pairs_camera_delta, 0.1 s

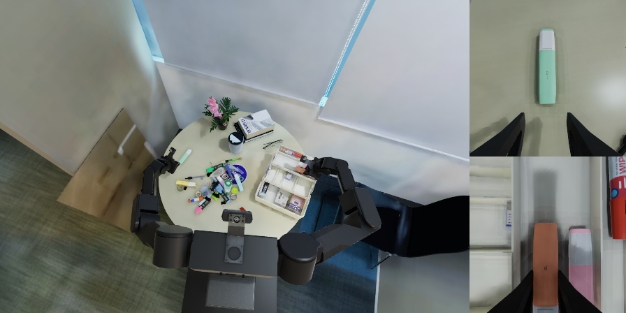R 375 78 1340, -37 21 90, 43 -82 37, 22. L -342 34 1477, 33 -13 94, 85 47 -23, 39. Camera 1388, 1 -46 -89

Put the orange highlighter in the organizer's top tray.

R: position x=+0 y=+0 z=+0 rotation rx=+0.0 ry=-0.1 rz=+0.0 grip=+10 | L: position x=+0 y=+0 z=+0 grip=+1
